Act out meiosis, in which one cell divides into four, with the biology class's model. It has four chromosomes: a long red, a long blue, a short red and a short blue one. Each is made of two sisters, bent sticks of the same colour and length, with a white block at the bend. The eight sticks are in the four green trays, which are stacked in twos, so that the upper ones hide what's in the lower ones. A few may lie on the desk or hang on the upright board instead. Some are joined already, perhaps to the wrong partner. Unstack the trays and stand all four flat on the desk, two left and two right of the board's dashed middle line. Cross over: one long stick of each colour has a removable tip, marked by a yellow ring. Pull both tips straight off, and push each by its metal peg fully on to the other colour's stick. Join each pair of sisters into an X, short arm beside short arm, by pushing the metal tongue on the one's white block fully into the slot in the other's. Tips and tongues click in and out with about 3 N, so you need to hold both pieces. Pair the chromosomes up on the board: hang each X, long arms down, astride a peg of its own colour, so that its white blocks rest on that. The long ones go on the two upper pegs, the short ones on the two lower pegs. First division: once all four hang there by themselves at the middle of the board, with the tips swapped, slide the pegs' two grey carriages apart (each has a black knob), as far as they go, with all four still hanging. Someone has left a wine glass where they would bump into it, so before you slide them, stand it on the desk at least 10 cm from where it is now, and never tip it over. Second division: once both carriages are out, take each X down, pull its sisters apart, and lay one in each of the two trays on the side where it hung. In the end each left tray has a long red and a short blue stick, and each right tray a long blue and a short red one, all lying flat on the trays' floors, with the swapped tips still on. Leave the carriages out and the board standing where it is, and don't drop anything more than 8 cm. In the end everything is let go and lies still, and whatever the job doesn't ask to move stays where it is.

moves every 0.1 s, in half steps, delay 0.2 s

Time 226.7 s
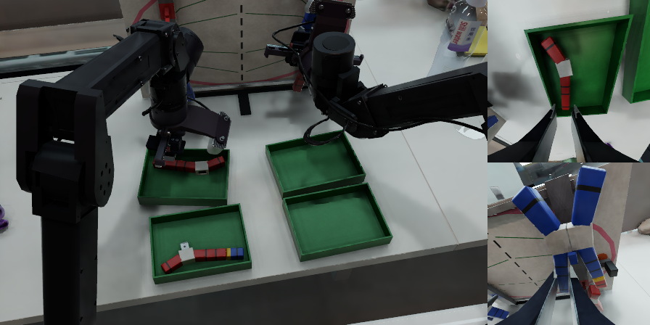C553 R527635429486510599596525511015 L468671382491600502485500401024

R500480500 L502494502
R500484498 L502496500
R500484498
R500484500
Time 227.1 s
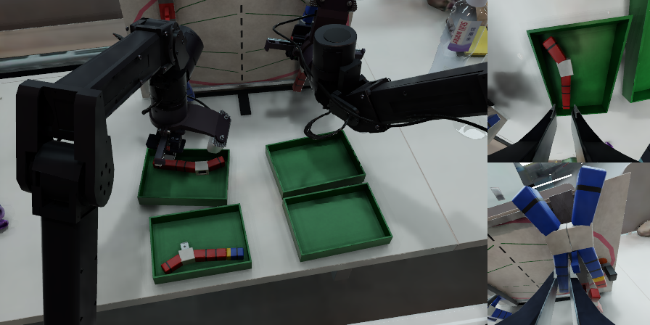C553 R527633429486510599596525511015 L468670383491600502485501401024

R500484500
R500486500
R500488500
R500492500
R500496500
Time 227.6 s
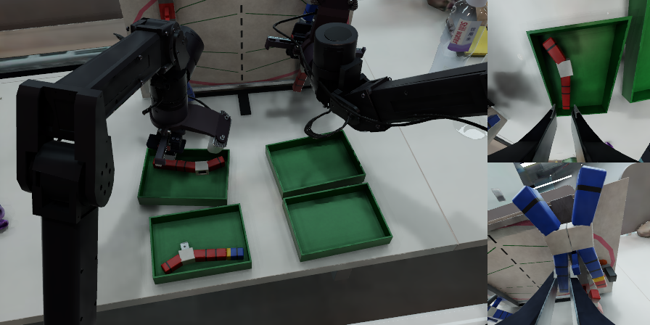C553 R527631429486509599596525511015 L468670382491600502485501401024

hold
hold
hold
hold
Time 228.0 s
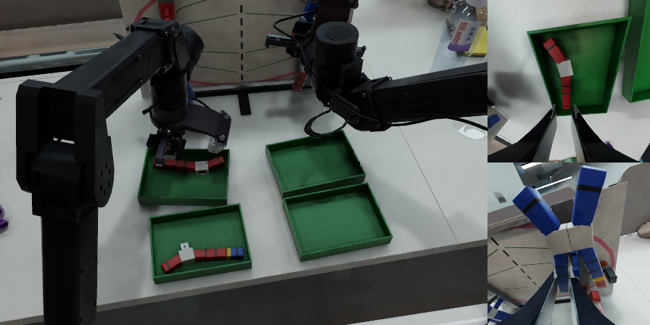C553 R527631429486509599596526511015 L468670382491600502485501401024

R504502478501500496490 L525482494520480467505
R507502459499500494490 L551466488540458434505
R507502436499496492490 L569448500550452409500
R509504424499494494490 L573446510549456405500
R495518408496462489490 L574448509541472403500
R481528397493430483490 L574442507537482401500
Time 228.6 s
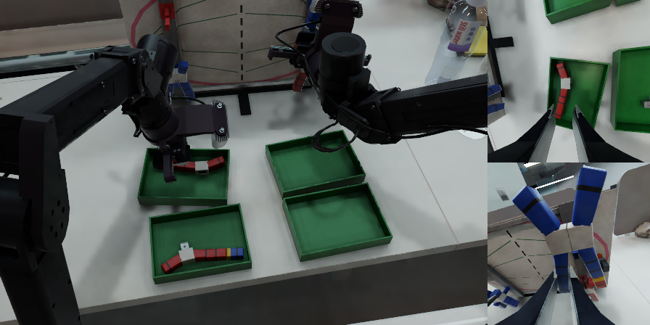C553 R528631415480510598596523517015 L479663377538587532523525406028

R466536391491402482490 L572436504533498404500
R459542385491392482490 L569430502530508408500
R456550379492388488490 L570428496526522417500
R459550373493386495490 L566428491525532423500
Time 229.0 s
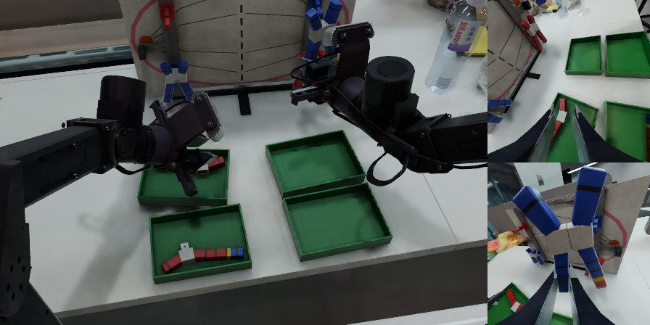C553 R524634398437516576578518560015 L491656375574551545540521411028

R462548368493386503490 L561434488523542439500
R466546368492386509490 L556438483521546451500
R475540386494404511490 L541452485516536468500
R482526406495422515490 L524468490513524482500
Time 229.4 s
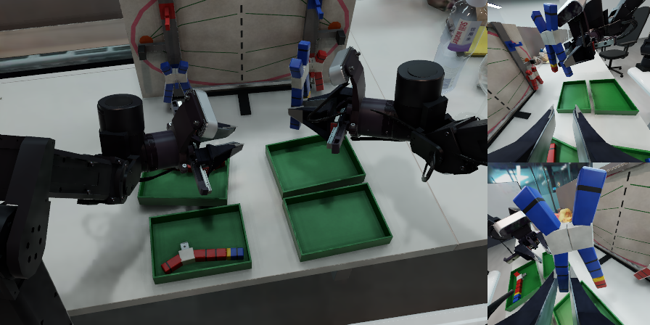C553 R517642376403517516520522596015 L503645373595511529527517405028

R492518442496454511490 L511482498508512491500
R497510469497478506490 L504494503505504497500
R500506488500492502490
R501510492496494499490
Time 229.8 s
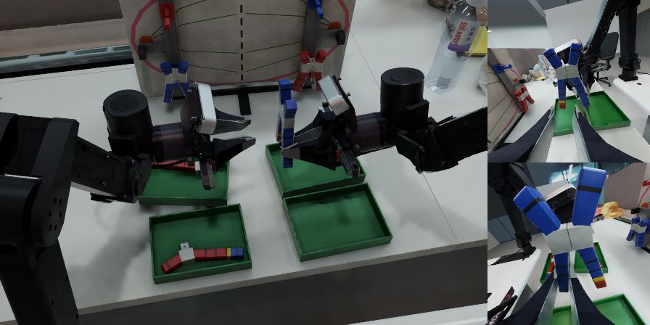C553 R514644364402509483485523596015 L506641372598502518518519403028

R501510494496496499490
R501510494
R501510494
R501508494
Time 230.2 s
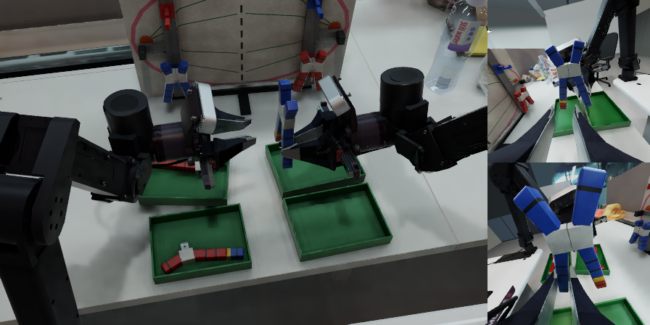C553 R514644364402509482484523596015 L506641372598502518518519404028

R501508496
R500506498
hold
hold
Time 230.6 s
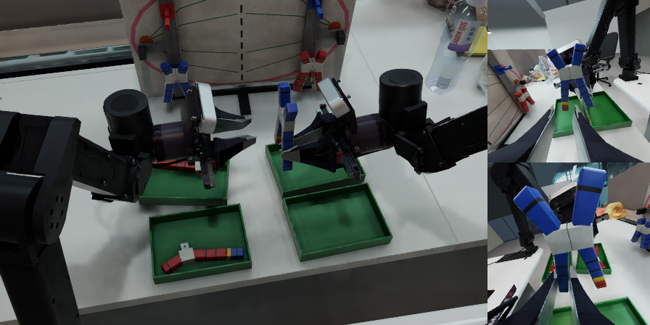C553 R514645364402509481484524596015 L506641372598501518518520404028

hold
L519500505502502498500
L541498509503504496500
L547498508
L539498509500502498500
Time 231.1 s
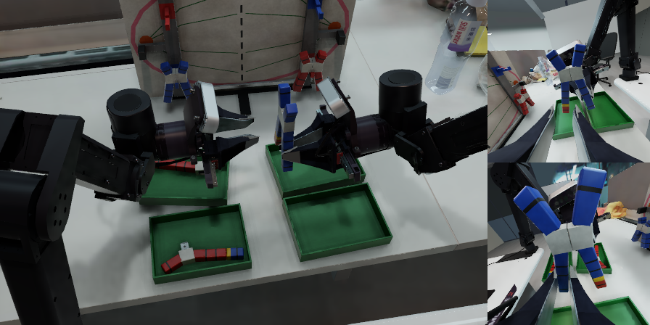C553 R514645364402509481484524596015 L511641373599500516516521404028

L533498508
L533500508
L520500503
L506502503
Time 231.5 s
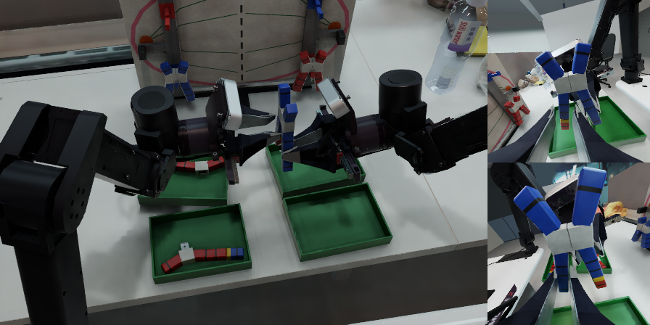C553 R514645364402509481484524596016 L517641374599499515515522404028

L500504502498498502473
L500504502498498502473
L500502502500500500485
L500500500500500500485
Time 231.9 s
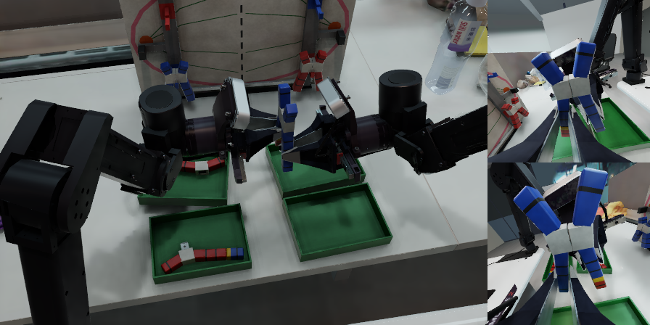C553 R514645363402509481483525595016 L518641374599500516515522404016

L500500500500500500485
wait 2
L498500510
L497500520
L495500530
R501498496 L492500535
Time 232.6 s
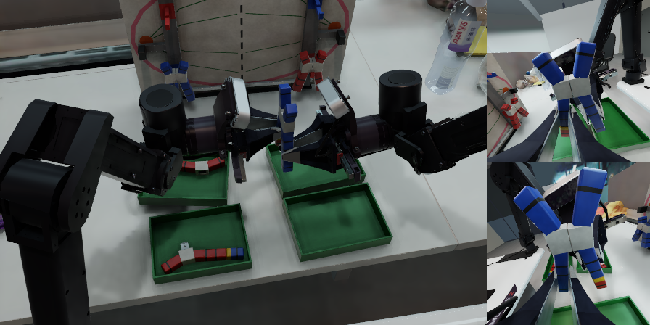C553 R514645364402509482485525596016 L518641375599499514513522403016

R501498494 L491500539
L494500537
L496500526
L496500513
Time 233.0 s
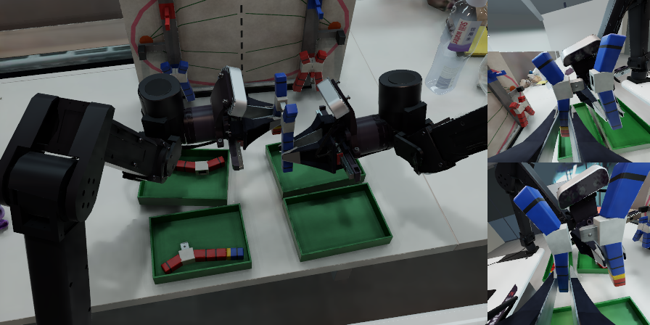C553 R514645363402509480483525595016 L517641382599499516516522404016

hold
hold
hold
hold
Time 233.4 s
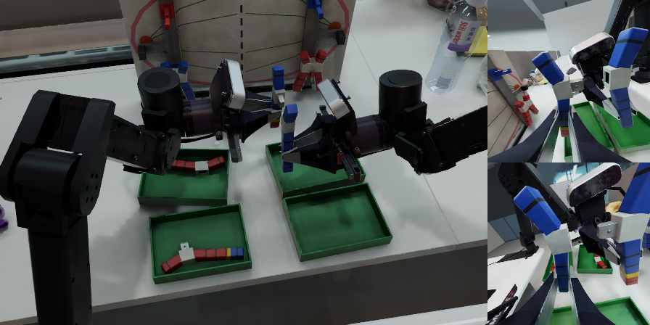C553 R514645363402509480483524595016 L516641384599500517516522404016

R537502510500504498490
R576500521500506498490
R605500538500518500490
R612502545498528502490
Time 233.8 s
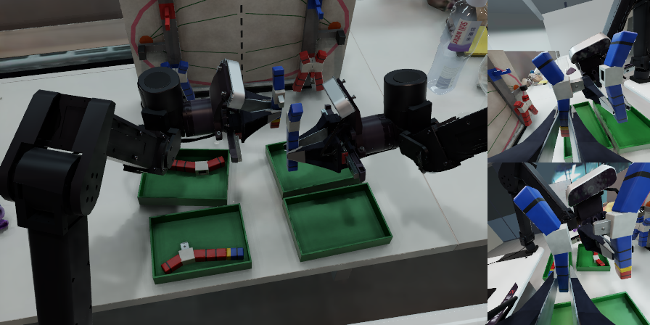C553 R521645366402510484487524596016 L516641384599500516516522404016

R615502554500536502490 L477504490494498501490
R616498556500538500490 L455510480489494504490
R609498551502534500490 L487526457464486518490
R600500545500530500490 L533540439446480533490
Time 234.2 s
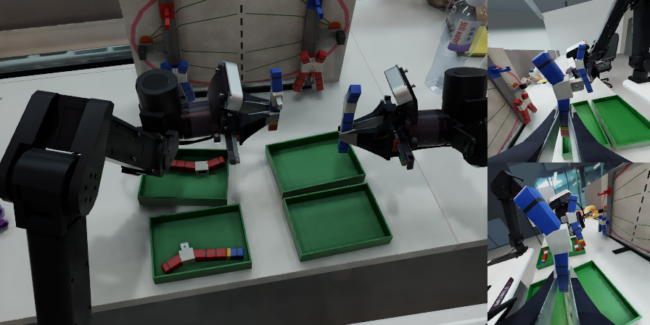C553 R544645377401510508510524596016 L513643382598501517517517403016

R564502527500520502490 L564560424438480556490
R534498514500510502490 L559574425439480573490
R511496504 L554578424450488591490
R504498501 L548578421456498602490
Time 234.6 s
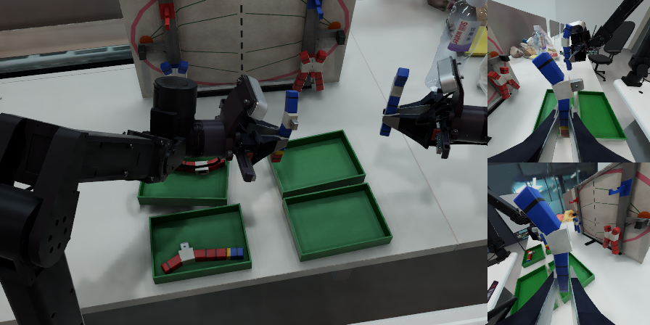C553 R558645384403510524526523594016 L524652368587545521529488405016

L543576416468512614490
L535582413477522622490
L524572417486532615490
L512558427494536605490
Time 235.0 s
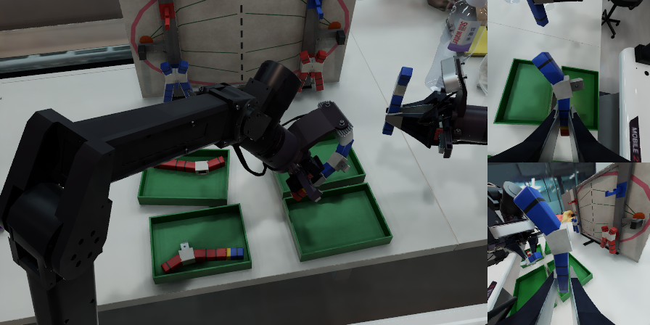C553 R559645384404510525526523594016 L536664355539592504527493404016

L494534454496524568490
L480516474498514538490
L481500495499504516490
L486498500503502509490
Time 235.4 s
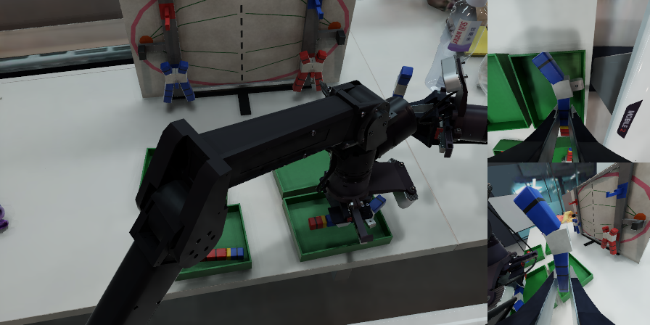C553 R558645384403509524525524594016 L539670347503600499514498401016

L491500494499502506490
L493500495
L493500495
L493500495
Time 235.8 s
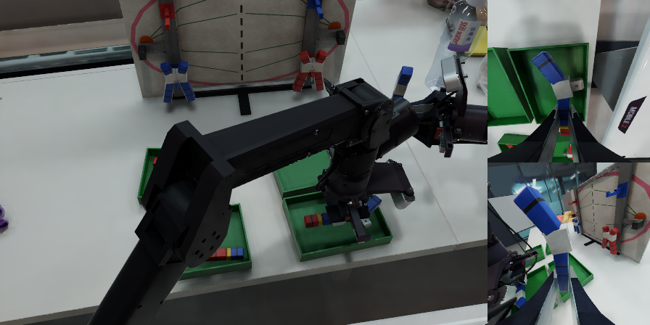C553 R558645384403509524525524594016 L538670348501600500514500401016

L494500497
L496500497
hold
hold
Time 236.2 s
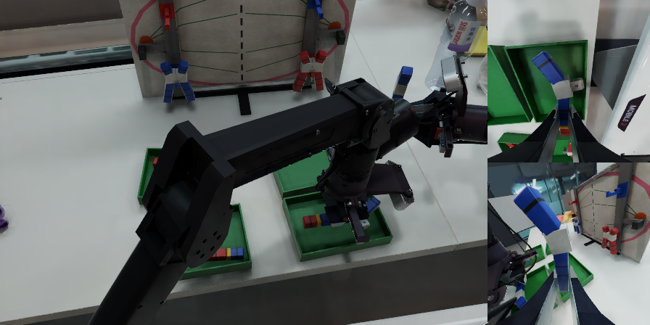C553 R558645384403509524525524594016 L537670347499600499513499401016

hold
L498524500
L498548500
L502552502
L505544507
L505526507
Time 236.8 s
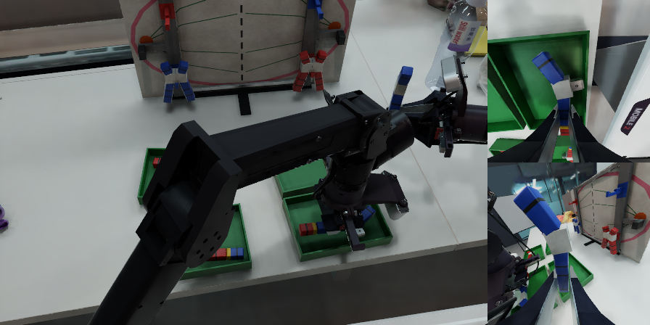C553 R559645384403509524525524594016 L536677346498600498513499401016

L503512505
L503502505502498498514
L502502502502498498508
L500502502500500498505
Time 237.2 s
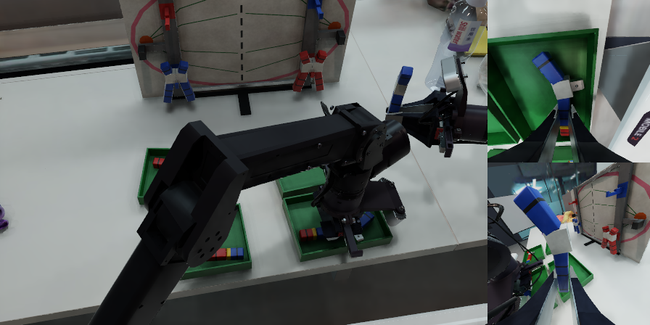C553 R559645384403509524525524594016 L537680346499600499513499401017

hold
hold
hold
hold
hold
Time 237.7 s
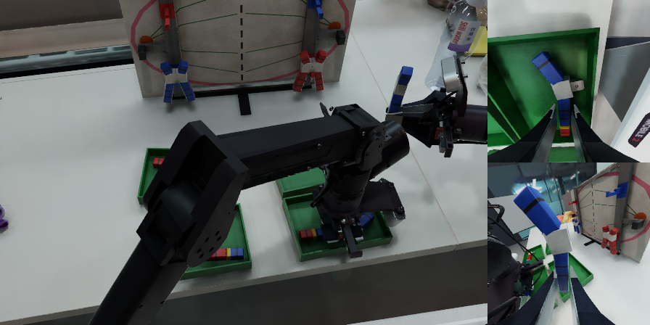C553 R559645384403509524525524594016 L536680346499600499513499401024

L497466506502496498500
L494434509504494499500
L466434535516476489507
L437458558526456478507
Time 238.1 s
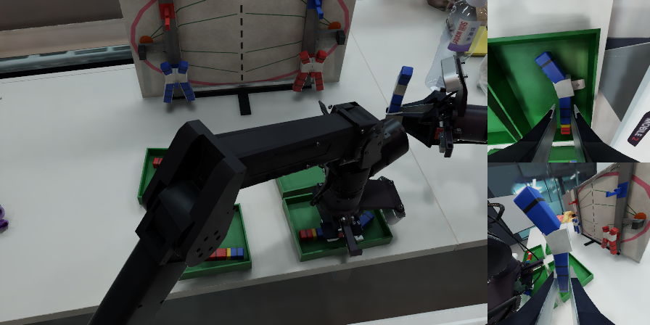C553 R559645384403509524525524594016 L536674348501600502516501401025

L416484589538438470500
L415492605545432463500
R484520497492506476490 L421490608548430457500
R468540497486514451490 L422488611549430453500
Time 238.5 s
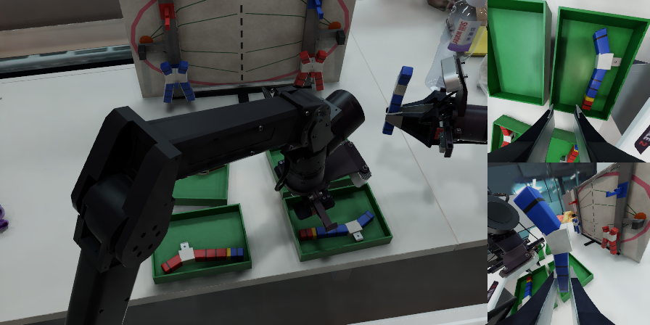C553 R559645384403509524525524594016 L520671360512597522547514413030

R461558489485510424490 L418486612549430453500
R465566490485504412490 L416484611549430452500
R470566487491486399490 L416482611551432450500
R474566483494472393490 L416478611553432450500
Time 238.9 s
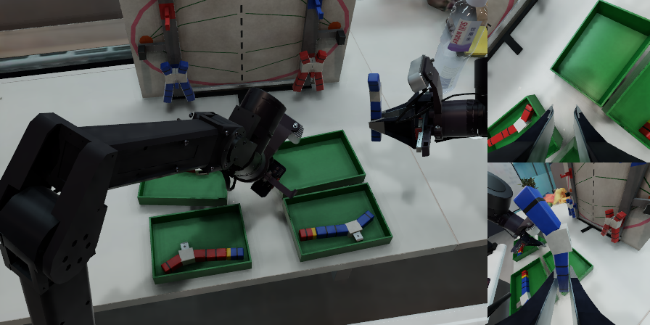C553 R551652383415547525538520590016 L502672379518581555584517448030

R479566480497454386490 L412476611555434449500
R483566479496444382490 L409480608555436449500
R489556480499434388490 L417482595553446452500
R497548481499430396490 L427478585550452458500
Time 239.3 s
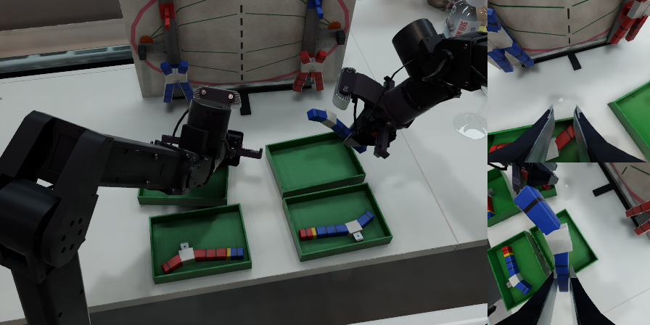C553 R541664382468595505513499599016 L482671401506551586600496495030

R508528487500450429490 L458478554535470472500
R514512490499468457490 L479482531521484483500
R518500499502486478490 L495484515512494492500
R514500500502494488490 L499492508505498495500
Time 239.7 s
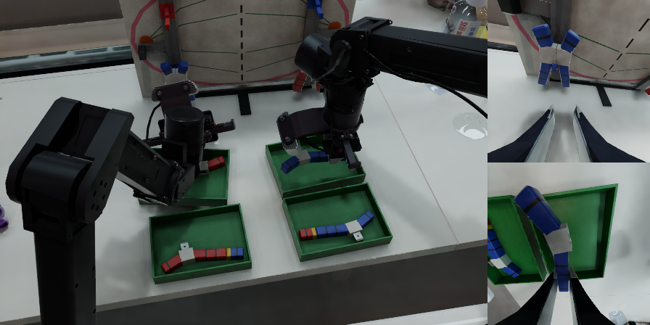C553 R540670380506600501483500599016 L474669410497534594597480511030

R511498498501498494490 L501496504
R509498497499498494490 L501496504
R509498497499498494490 L503496505
R509498497 L503496505
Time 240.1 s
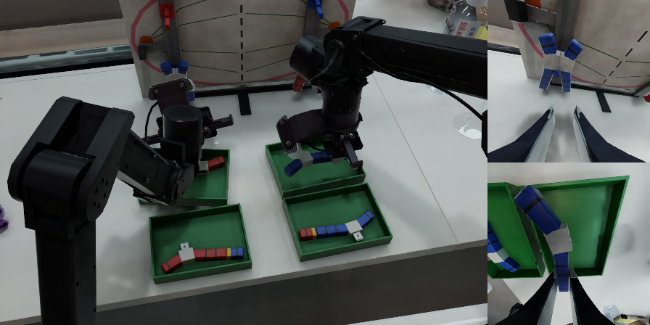C553 R540669380507600501482500598016 L474669410496534594597479511030

R506500499
hold
hold
hold
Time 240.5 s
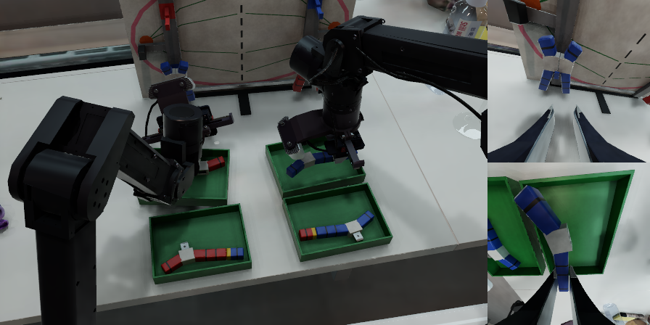C553 R541669380509600501482500598016 L474668411496533594597479511030

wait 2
R496518497 L499502520504500501500
R492536497500502500490 L497504540506500501500
R492542499 L495504544
R496536501 L493502541
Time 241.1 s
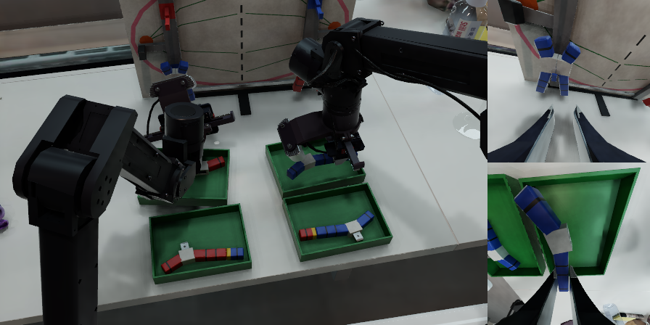C553 R541672379510599501481501598016 L475669414497531595597478510030

R497530504 L494502537
R497532504 L495506532
R497520504 L495506517
R497508504 L495506505
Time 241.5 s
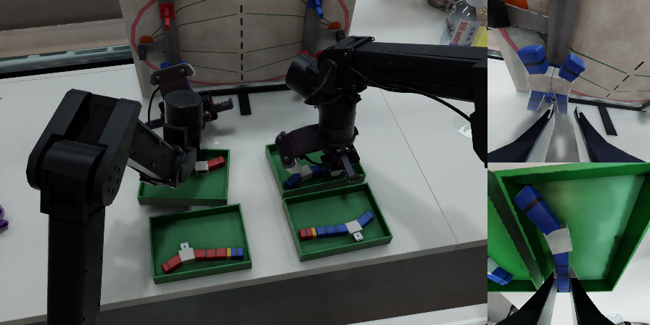C553 R541679379510599501481501598016 L474669422497529596597477510030

R500502502502502502514 L498506500
R500502502502502502508 L498504498
R499502504502502502505 L498504498
R497502506 L498504500
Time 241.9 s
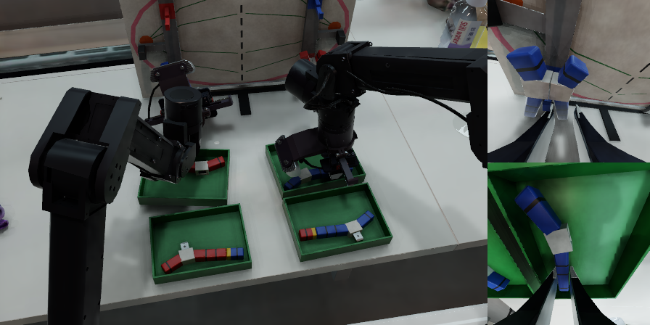C553 R541680378510599500481502598024 L474669423497530595597478511030

R497502506
R497502504
R497502504 L498500500502500500470
R497502504 L498500500502500500470
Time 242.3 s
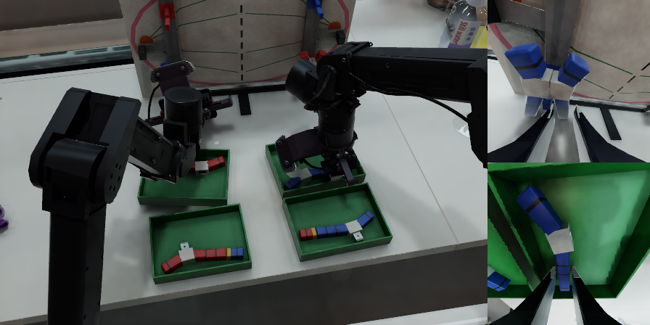C553 R541680378510599501482501598023 L474669423496530595597478511023

R497500504 L500498500502500500484
R497502504 L500498500500500500486
R497502504 L500500500500500500486
R497502504 L500500500500500500486
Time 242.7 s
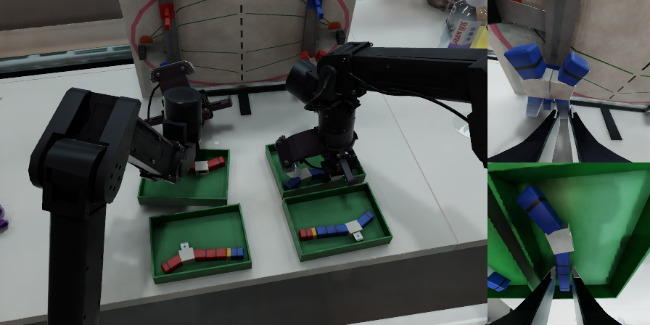C553 R541679379510600501482501598023 L473669423496530595597479510016

R497468504
R497436504
R500438500 L500486500
R505458493 L500472500
R508482491 L500468500
R505490493 L500466502
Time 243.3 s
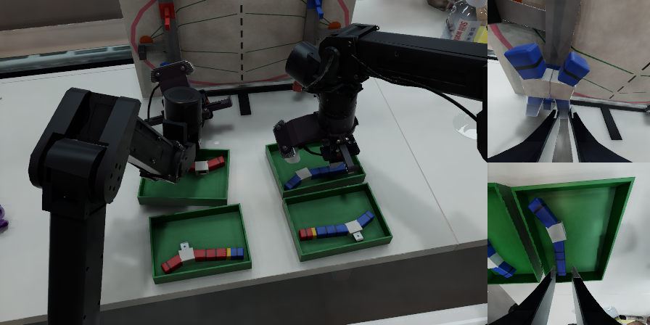C553 R540671380509600503482499598023 L473669422496531595597479511016

R503492494 L500478502
R503492494 L500486502
R503492494 L502488502
R505492495 L502488502
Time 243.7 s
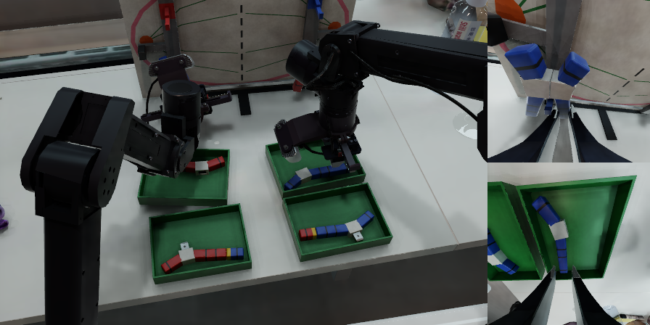C553 R540671380509600502482500598023 L473666422496531595597479511016

R502494498 L500490502
R500496498 L500494500
hold
hold
